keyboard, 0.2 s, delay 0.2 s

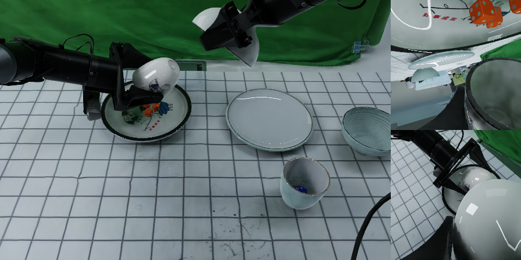R 51 255 432, -65 68 34, 56 13 82, 96. L -78 414 500, 87 41 27, -18 -23 96, 75. Camera 505, 1 74 67, 100 -1 0

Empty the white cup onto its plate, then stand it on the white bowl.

R> x41 L> x40
